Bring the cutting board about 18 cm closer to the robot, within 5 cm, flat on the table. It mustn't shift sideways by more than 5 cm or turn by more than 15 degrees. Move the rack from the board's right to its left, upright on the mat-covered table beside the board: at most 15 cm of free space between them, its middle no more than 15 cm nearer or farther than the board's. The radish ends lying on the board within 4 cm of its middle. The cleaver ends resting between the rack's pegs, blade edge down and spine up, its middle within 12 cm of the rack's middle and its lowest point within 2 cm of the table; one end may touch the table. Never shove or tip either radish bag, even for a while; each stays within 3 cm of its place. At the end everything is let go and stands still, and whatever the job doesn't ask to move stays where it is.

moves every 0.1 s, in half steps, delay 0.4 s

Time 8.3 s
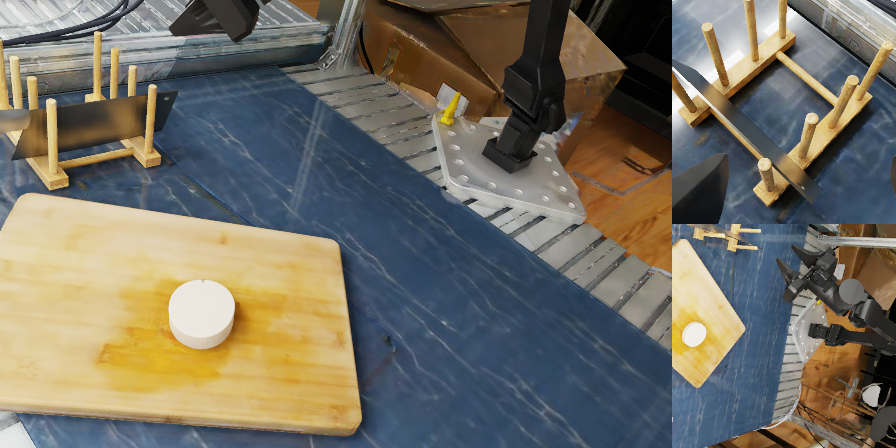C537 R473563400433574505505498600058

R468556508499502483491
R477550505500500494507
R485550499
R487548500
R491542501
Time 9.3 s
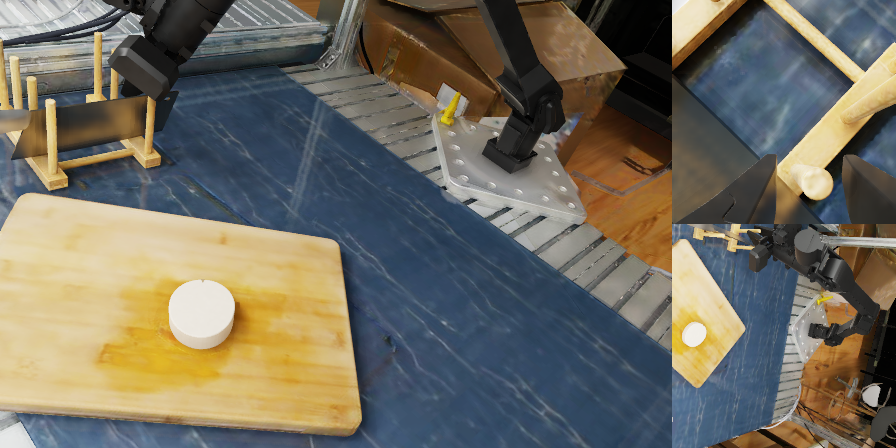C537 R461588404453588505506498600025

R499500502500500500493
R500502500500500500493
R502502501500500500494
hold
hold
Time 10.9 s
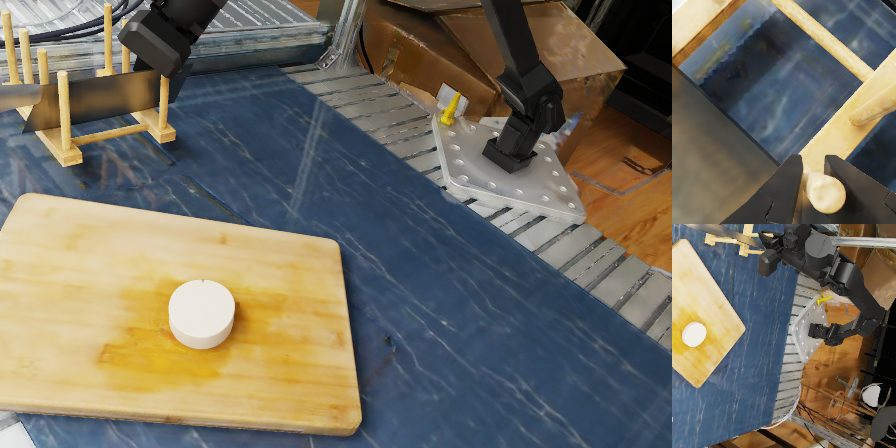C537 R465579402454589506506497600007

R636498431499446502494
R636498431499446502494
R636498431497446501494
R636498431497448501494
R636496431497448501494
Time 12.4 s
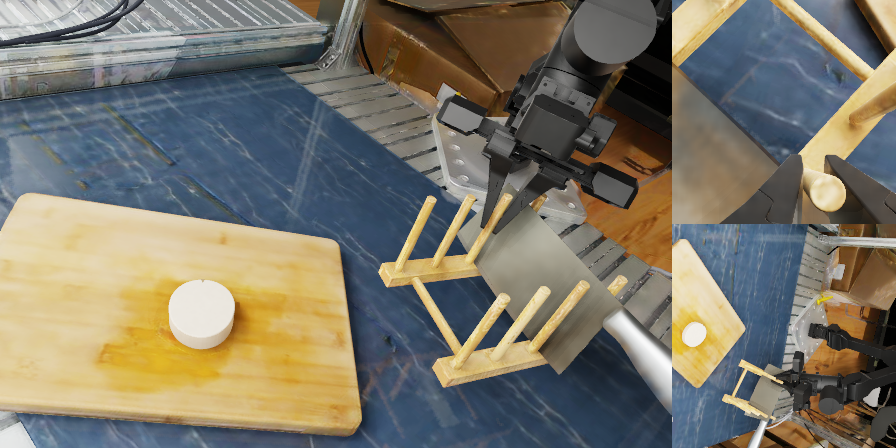C537 R559575355480589458409499542007

R529560482
R514554490
R506540496
R503524497
R501520498
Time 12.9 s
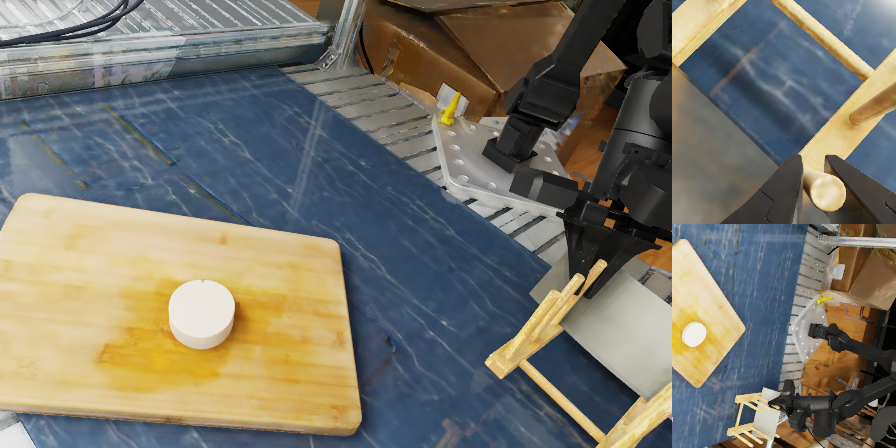C537 R583581344494588454401499511007

R501508498498500499514
R499500497
R500502500500500500518
hold
hold
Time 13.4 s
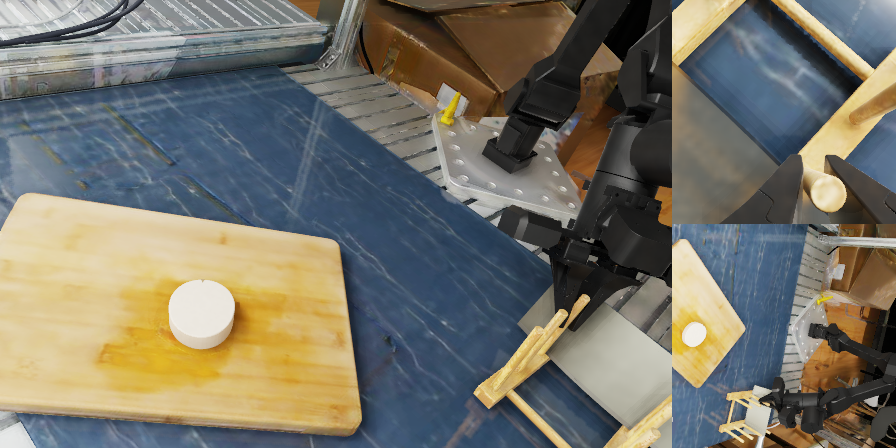C537 R585590343494588453401499512007

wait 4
R500486500
R500474500
R501440498
R501416498
R488406498
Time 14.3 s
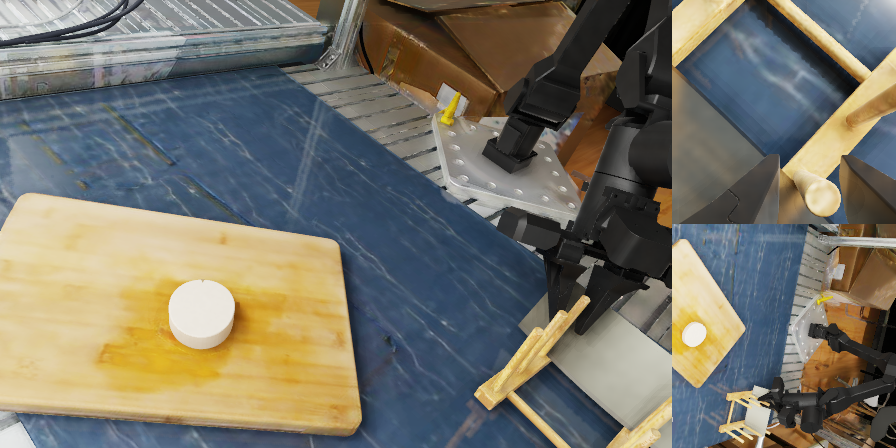C537 R585590343494588453401499512023

R479412501
R442446502493510502512
R415474502484518503512
R382500501479524506517
R361506501477526507510
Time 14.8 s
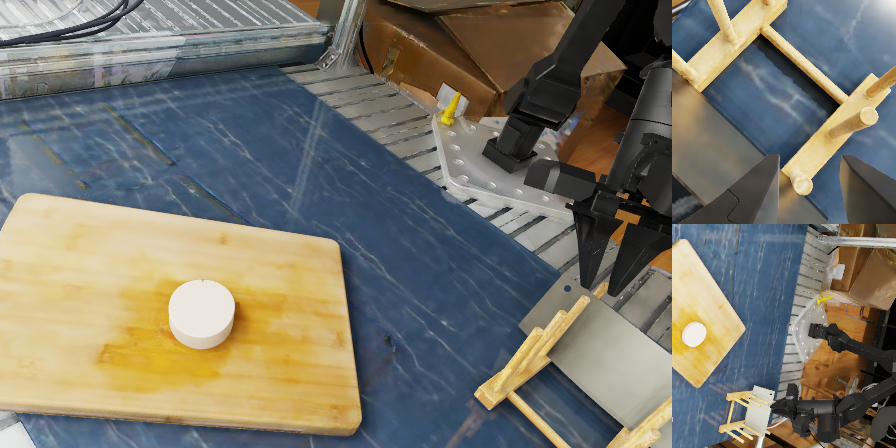C537 R583574343494588453401499512023

R356516502477526507519
R355524501477526505510
R360542503479532508517
R365552502479538512508
R371566502480540515515
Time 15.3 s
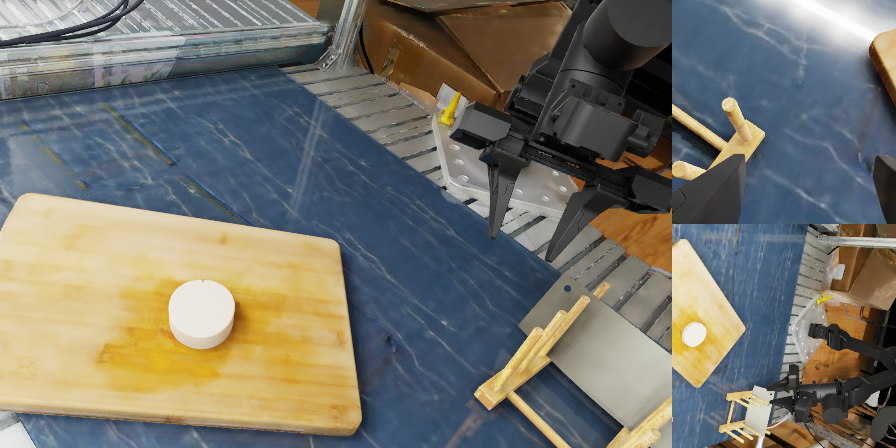C537 R557569343481580442405499530050

R371572502480540515508
R389566504483536513512
R408558504484530510506
R437536500489520507507
R458524499492514504500
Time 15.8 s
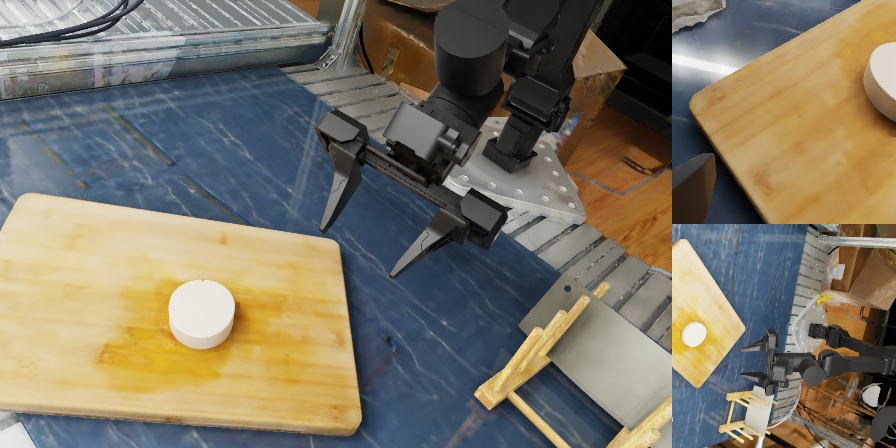C537 R524582343457565438417498556075

R481508500497506503500
R494502500
hold
hold
hold
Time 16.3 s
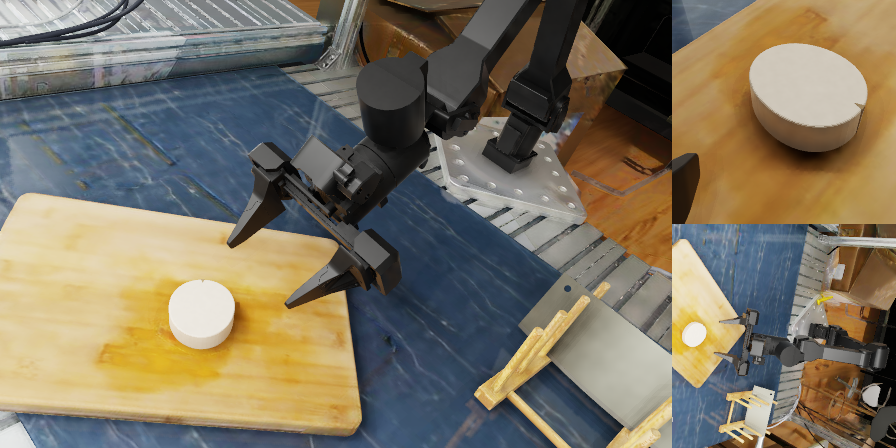C537 R506594344441556443430499572084

hold
R494506494
R490516486
R478524478
R470526469
R465516465
R465510465
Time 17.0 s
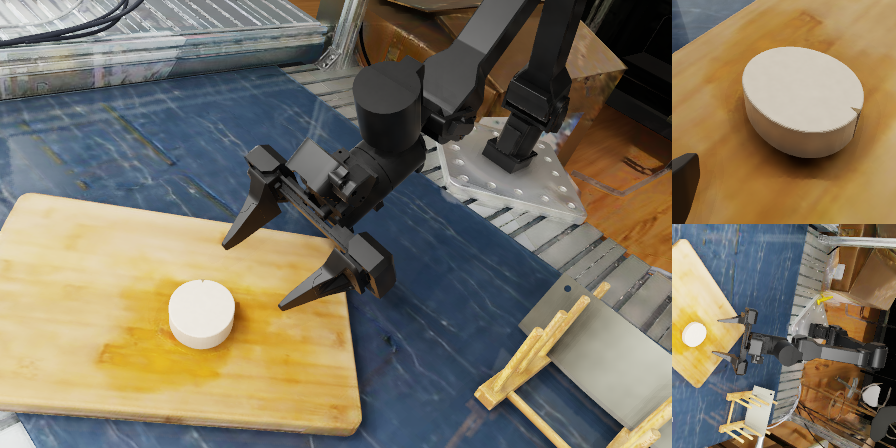C537 R505595343440556443431499572084

R471504472
R476502477
R487504487500500500467
R497500495500500500467
R502502501501500498479
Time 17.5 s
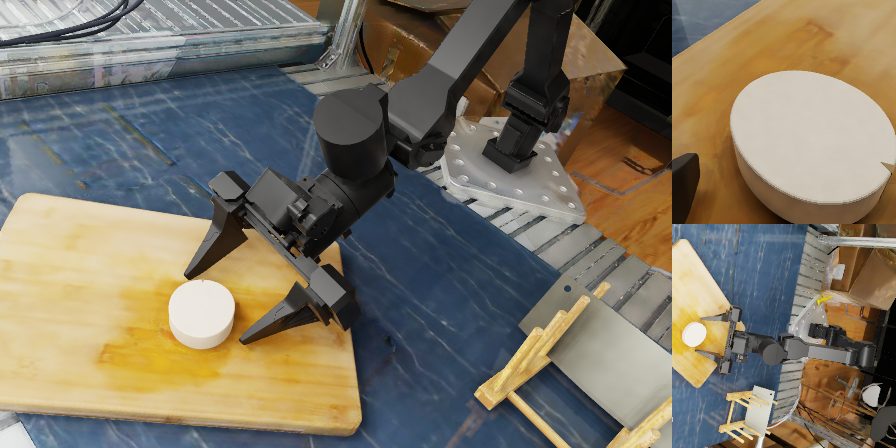C537 R498599336440556443431499572084

R500500500500500500493
R499502502500502500493
R502502501500500500493
hold
hold
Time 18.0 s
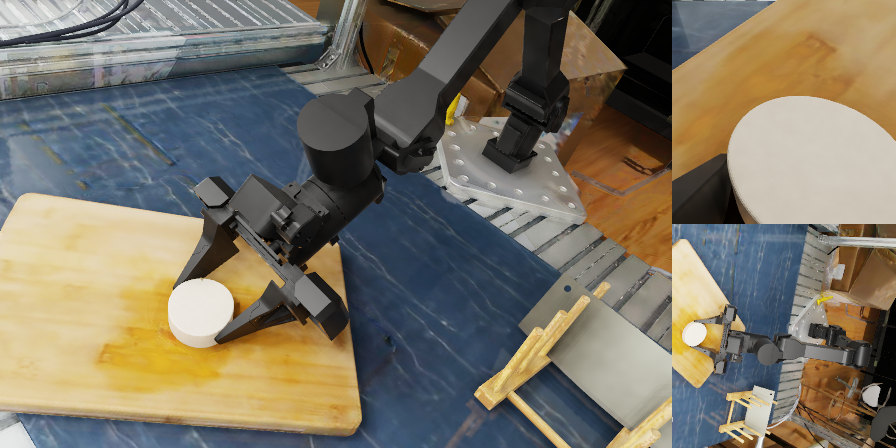C537 R496600334440556443431499572059

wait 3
R494494506
R490486511
R480484523
R473490531
R471500532
R474506527
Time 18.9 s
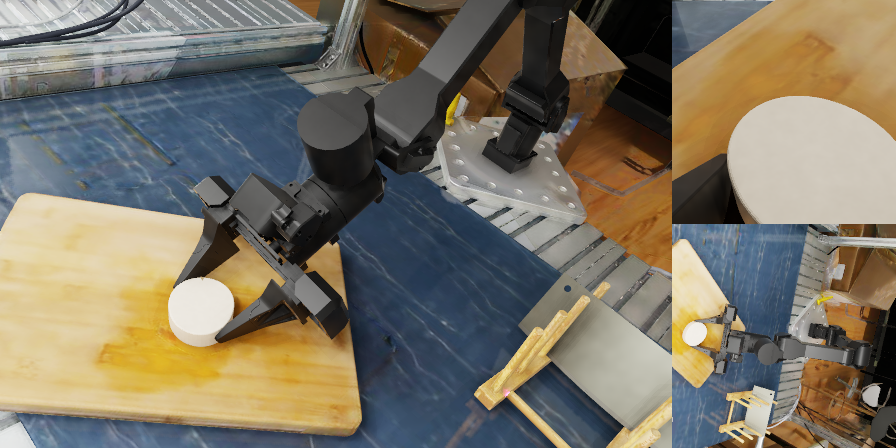C537 R495600334440556443431499572059

R484510518
R490514511
R494508504500500500526
R498502499500500500526
R501502498500500500517
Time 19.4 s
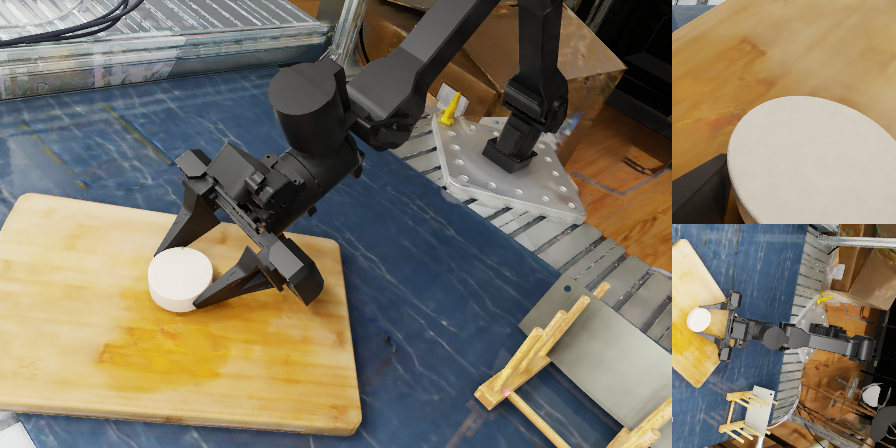C537 R489599341440556443431500573059

hold
hold
hold
hold
hold
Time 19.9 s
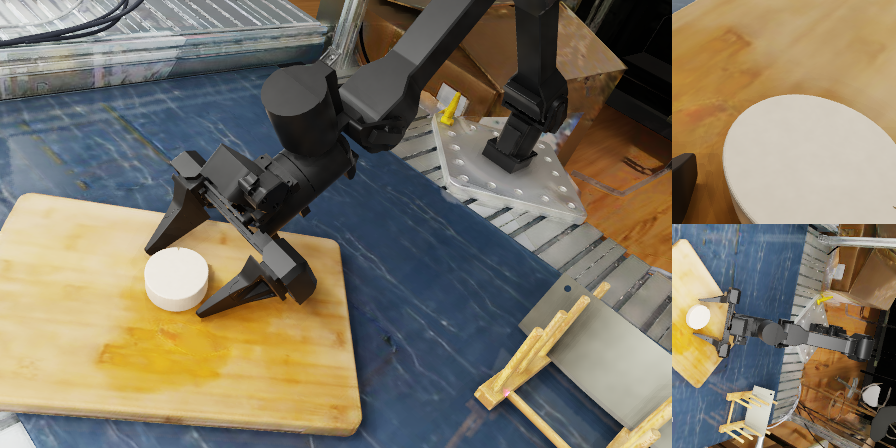C537 R488600343440556443431500573085

R500486500
R500474500
R501460492502498501494
R502452480502498501494
R504470455506494502481
R509490434508492502486
R508500423510492503475
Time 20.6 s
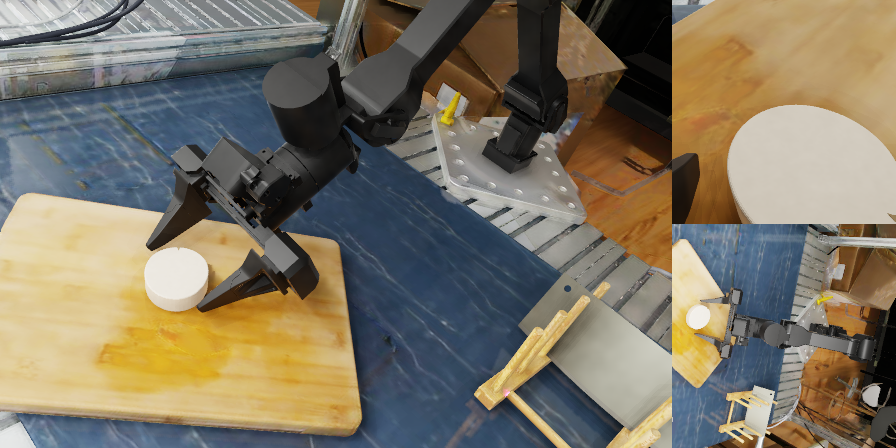C537 R488597342440556443431500572082

R510506425510492503491
R508500425510490503475
R507500427510492503491
R507500427510492503474
R508500425510490503491
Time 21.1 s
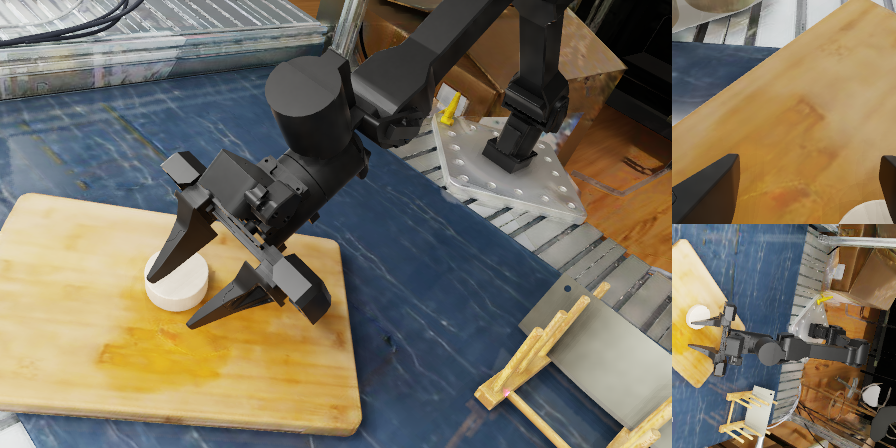C537 R490593330442558443427495568053

R506512437507492504487
R505530453506496502500
R502542475
R501542490500500500507
R499536497499500502505
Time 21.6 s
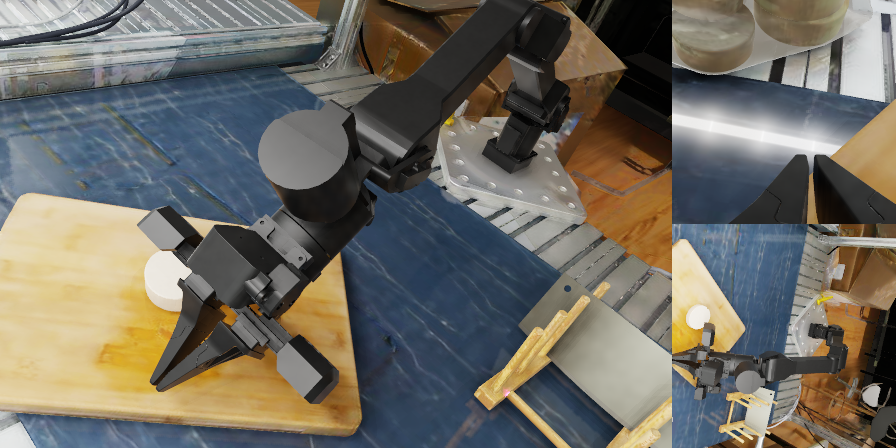C537 R492594311446562443422488561003

R500532500499500502505
R499518508503500499500
R499510515
R495510530508502494500
R490510539511504491500
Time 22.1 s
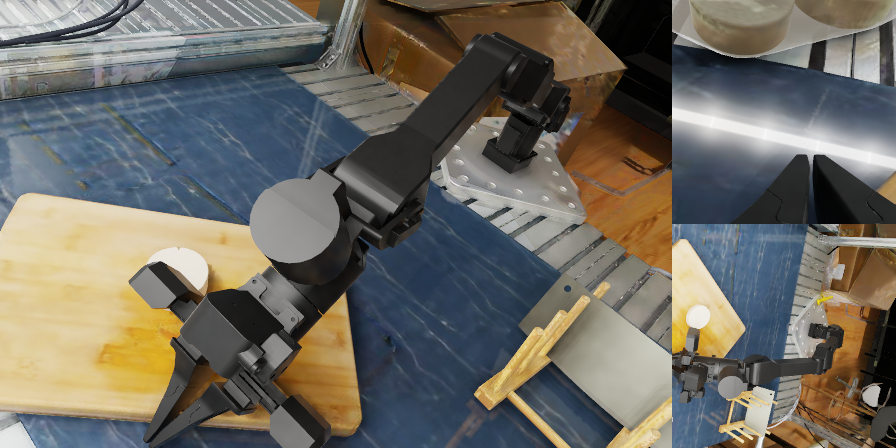C537 R493603305446562443421486559002

R485510546512504489500
R483506545511502491500
R485508548511502491500
R484508549513504492500
R487508540511504493500
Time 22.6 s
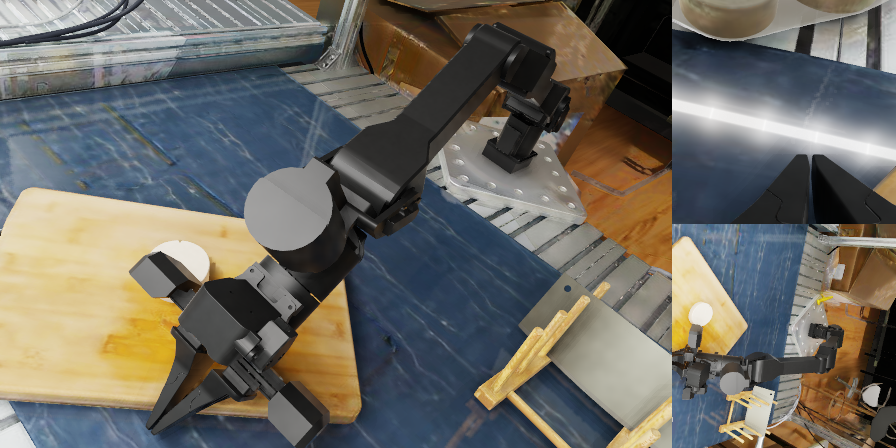C537 R492603309448565445421486559002

R491510527508502496500
R496496513
R497482510
R496458505
R497436503
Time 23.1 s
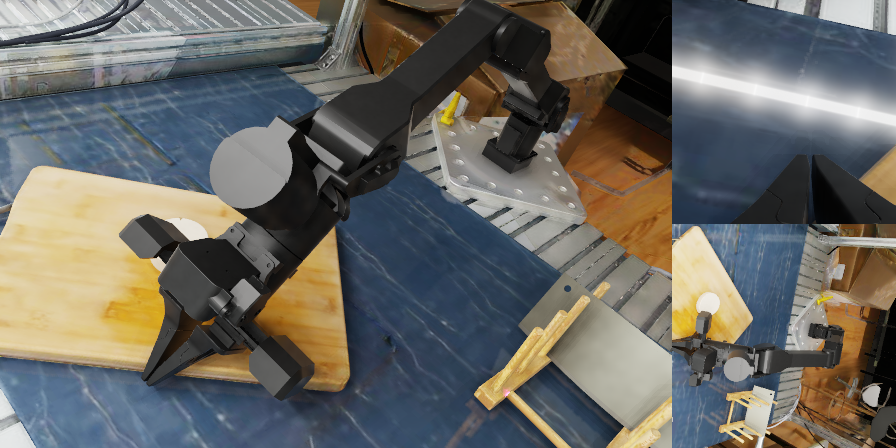C537 R489603318451572452421486559002

R481446519498504499500
R465468535496510501500
R439492564492518499500
R424504585491522501500
R414502596489524501500
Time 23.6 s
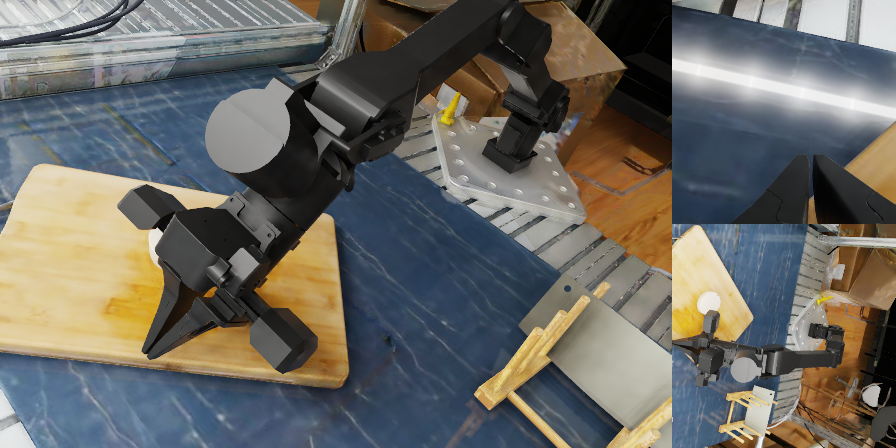C537 R488595320452574454421486560002

R410500601489526501500
R410500603489528501500
R410500601489526503500
R408500601489526503500
R408502601489526501500
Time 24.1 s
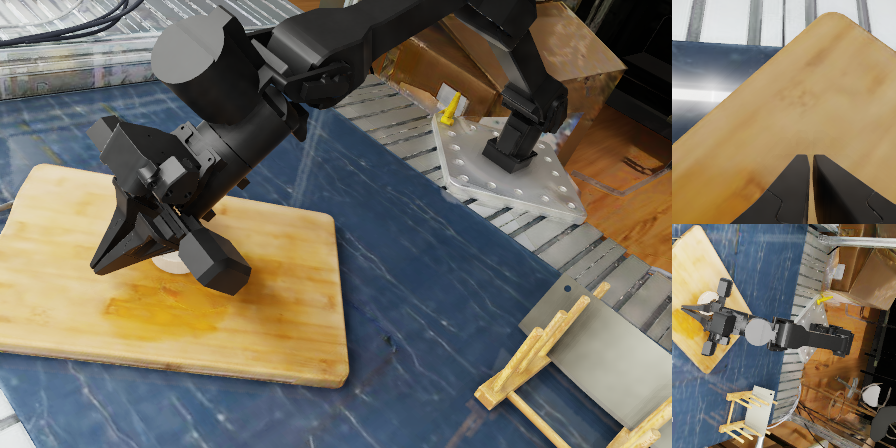C537 R471594339443571458433489573002

R420500590491524501500
R430498578491520501500
R454500552494514500500
R471502531496508501500
R487500515
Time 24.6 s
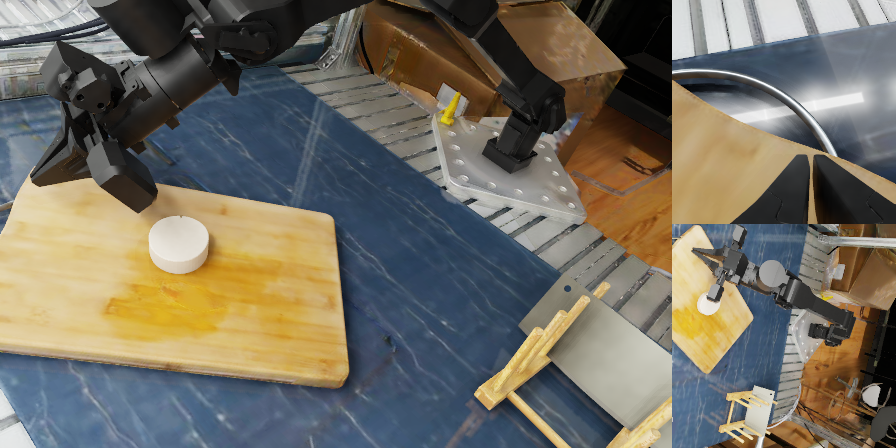C537 R449594364434567466452496587002

R494498504
hold
hold
hold
hold
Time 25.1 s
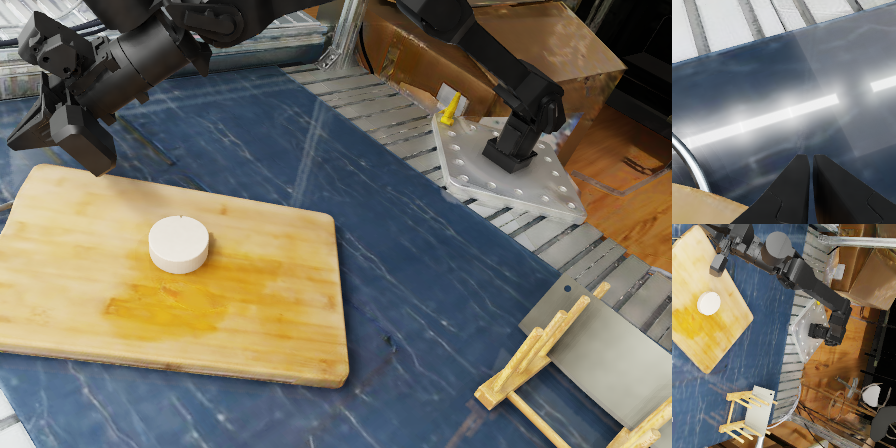C537 R440595374430565470460499592002

R496514501
R491524501499500504500
R492540499
R492546499499500504500
R496540499
R499534502
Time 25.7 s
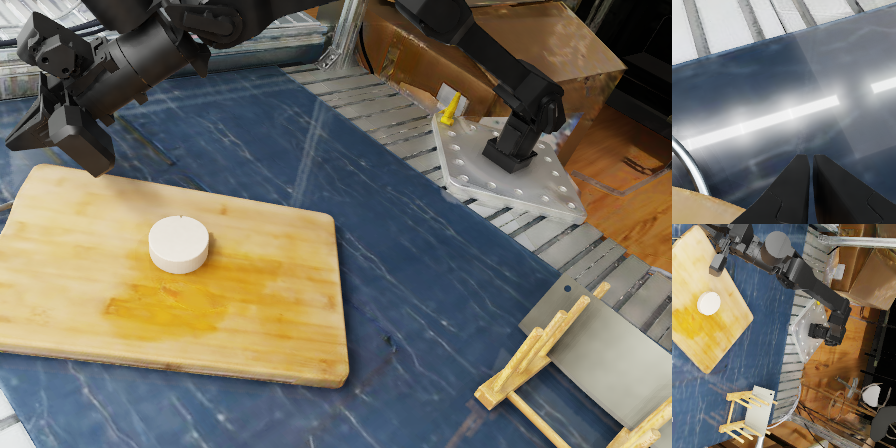C537 R439596374430565470460499592002

R508520502501500496500
R516514501502500492500
R525516502506500487500
R528512505506500487500
R531514502507500485500
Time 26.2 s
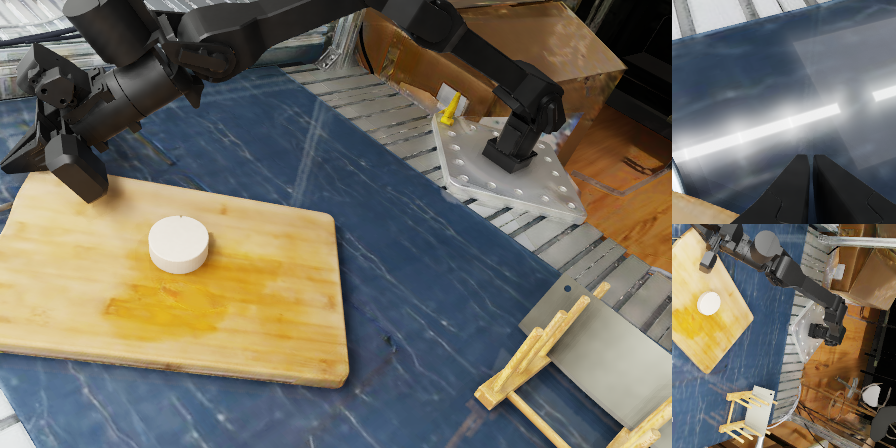C537 R438603374428562469460499592002

R534514500507498484500
R533514502507498484500
R533510502507500484500
R539512502506500483500
R542514505508500482500
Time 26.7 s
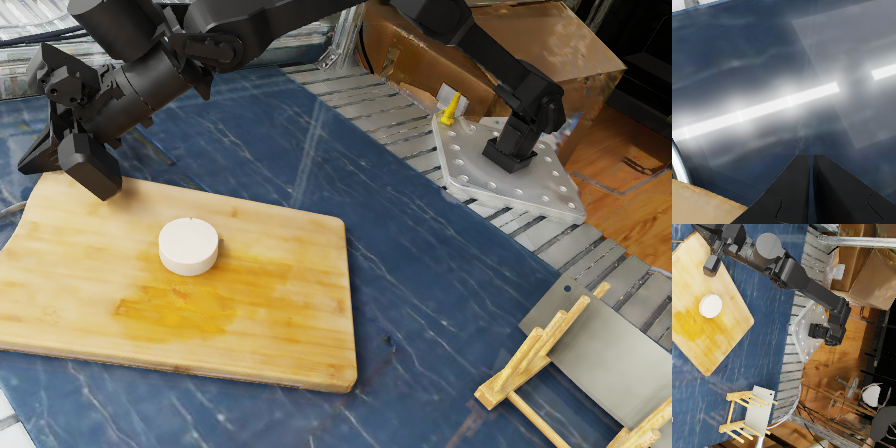C537 R442603375432568472460499592002

R544512502508500482500
R544512502508498482500
R544512502507498484500
R544510502507500485500
R544512502505500485500
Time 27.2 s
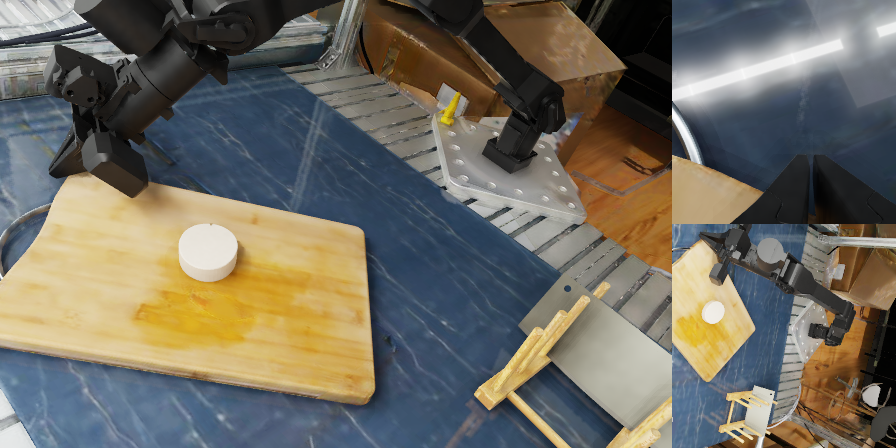C537 R450603376441577475460499592002

R543510503507500484500
R537510502506498487500
R528512503504500489500
R516498501502500492500
R506480500
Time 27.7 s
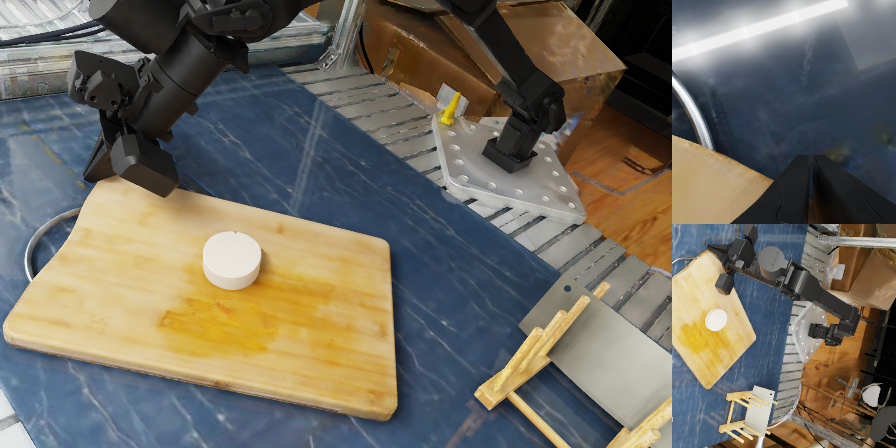C537 R458602376449583479460499592002

R503458497
R500438494
R509450467496494505500
R519476441492486510500
R533498404491480514500
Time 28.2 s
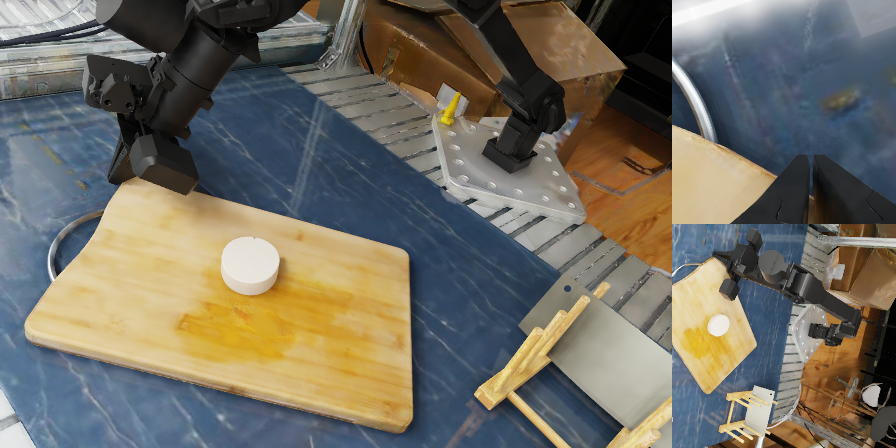C537 R464601377457589482460499592002

R540502383489476515500
R545500369486474517500
R544498365486474518500
R544500365487474519500
R545502367487474519500
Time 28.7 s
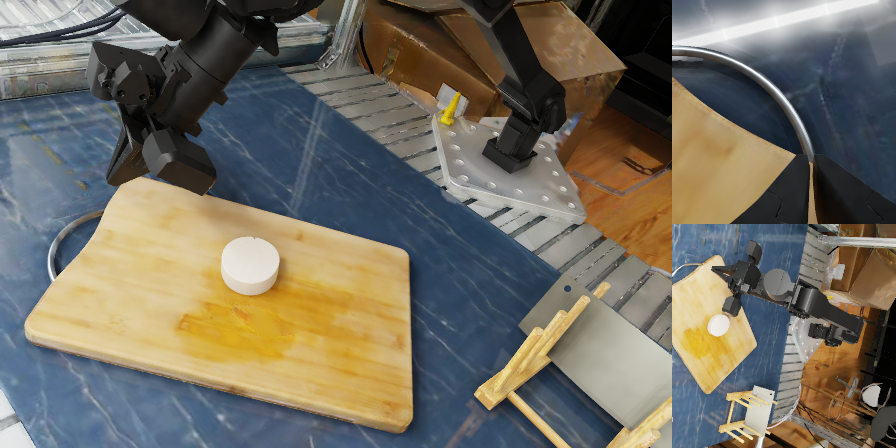C537 R468594363453584473451500587002

R542500377488474517500
R537502392489478513500
R521500429492486510500
R515500454496490507500
R507500479
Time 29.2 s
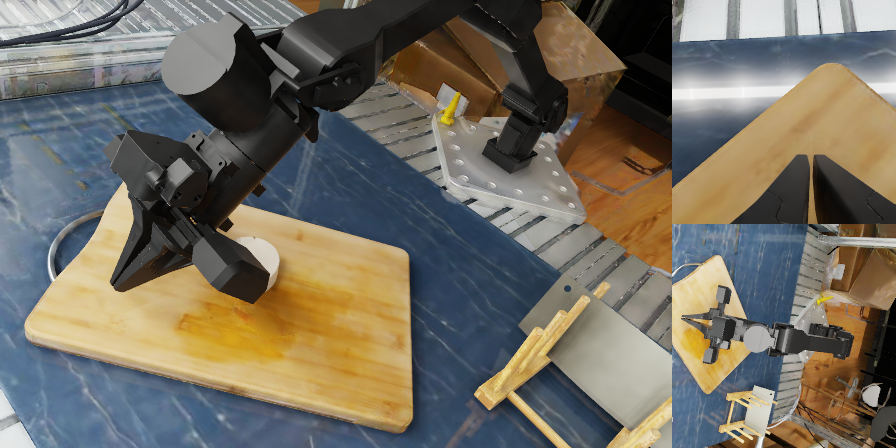C537 R480594330450573453432501573002

R502498494
hold
hold
hold
hold
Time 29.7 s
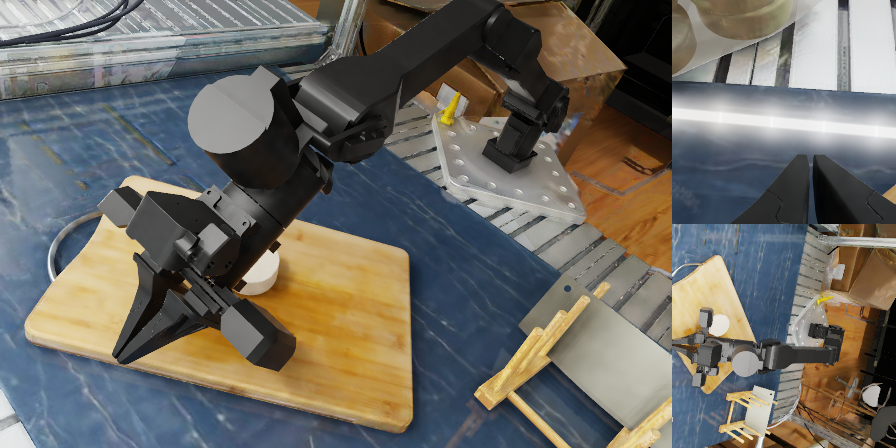C537 R484595316451567445425499566002

R509506499503500497500
R517514499506498496500
R534524498509498490500
R549536497514496488500
R534538500511496491500
R516538501506498496500
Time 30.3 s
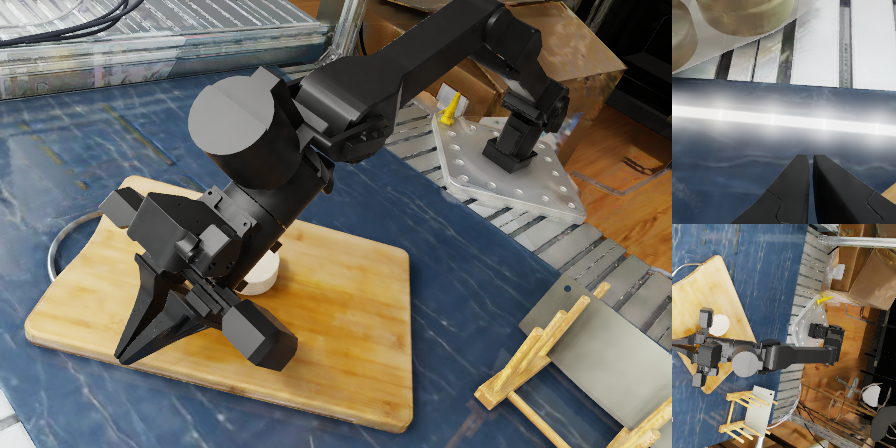C537 R485595316452568445425499566002

R502534501
R502530501
R502516507
R503510518503500497500
R514512528511500491500
